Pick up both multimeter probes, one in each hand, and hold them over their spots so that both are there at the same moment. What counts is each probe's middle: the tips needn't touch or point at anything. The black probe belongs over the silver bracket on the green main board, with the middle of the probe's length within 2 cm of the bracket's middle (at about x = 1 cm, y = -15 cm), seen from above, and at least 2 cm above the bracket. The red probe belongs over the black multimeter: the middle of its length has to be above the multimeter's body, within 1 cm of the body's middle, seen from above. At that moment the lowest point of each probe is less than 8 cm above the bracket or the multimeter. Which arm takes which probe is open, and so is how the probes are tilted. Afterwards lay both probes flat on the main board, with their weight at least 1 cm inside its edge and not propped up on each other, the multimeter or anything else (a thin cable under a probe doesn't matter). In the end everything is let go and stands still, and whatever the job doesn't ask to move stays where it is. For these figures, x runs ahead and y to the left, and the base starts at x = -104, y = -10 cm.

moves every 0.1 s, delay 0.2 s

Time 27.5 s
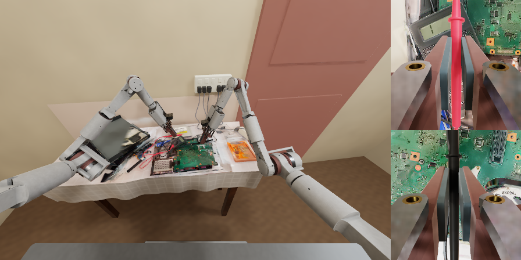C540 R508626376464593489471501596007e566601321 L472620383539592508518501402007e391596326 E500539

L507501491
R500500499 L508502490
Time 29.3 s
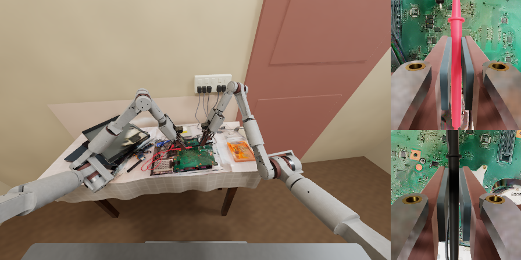C540 R508630375463592488472501596007e566604319 L485627365539592508518501402007e396606322 E500539

R500505500 L503508496
R500505499 L502508497
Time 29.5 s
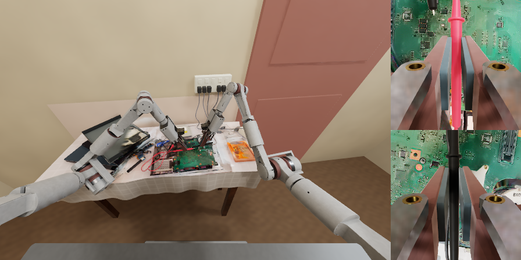C540 R508631375463592488472501596007e566605319 L487628364539592508518501402007e397607321 E500539

R500505499 L502508497
R501504500 L502507497
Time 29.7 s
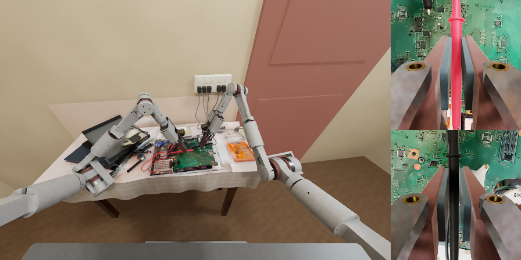C540 R508632375463592488472501596007e567605318 L487630363539592508518501402007e397609320 E500539

R501504500 L502506497
R500503500 L502505498
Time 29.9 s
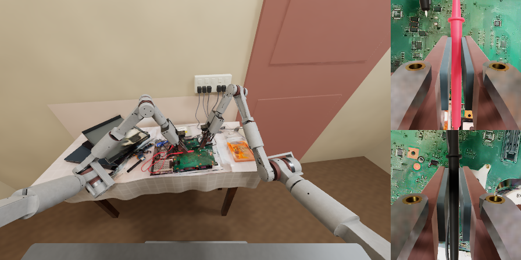C540 R508633375463592488472501596007e567606318 L487631363539592508518501402007e397610320 E500539

R500503499 L501505498
R500503499 L501504498
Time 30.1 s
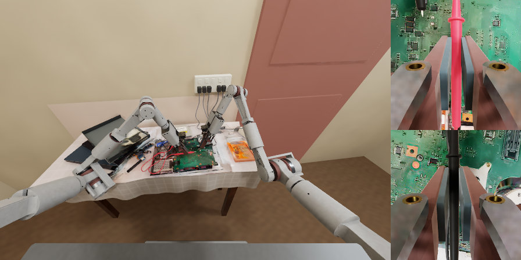C540 R508634375463592488472501596007e567606318 L488633362539592508517501402007e397611319 E500539

R500503500 L501504498
R500502500 L501504498
